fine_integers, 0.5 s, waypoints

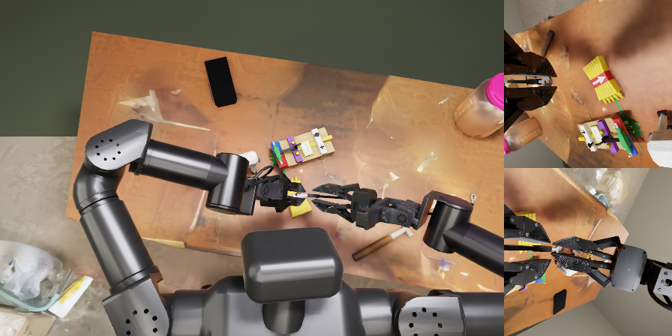R 314 -139 194, 34 79 -51, 87 -5 50, 26. L 321 -91 179, 15 -59 -79, 97 -8 25, 15. Camera 13 58 1315, 32 -1 -95, -1 -100 1
31418,-13948,19420,-15835,-19628,-13749,2602,32072,-9093,17902,19291,16351,-3709,1494

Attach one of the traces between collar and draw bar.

30907,-13711,18339,-12302,-23489,-19157,2660,32059,-9084,17883,19293,16340,-3707,0
